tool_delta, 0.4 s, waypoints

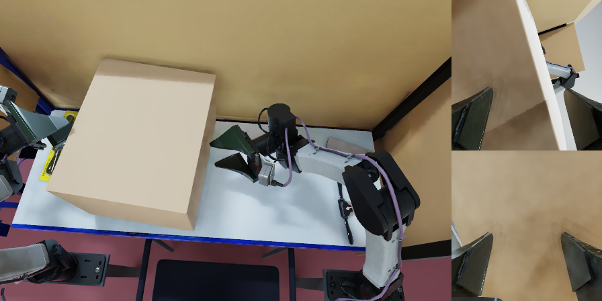R -1 709 298, -89 3 -46, -15 -96 23, 86. L -353 603 328, 81 -5 59, 17 -93 -32, 87. Camera 860, 2 91 40, 100 -3 0

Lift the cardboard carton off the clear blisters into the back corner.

R511518508500503496501 L500500500
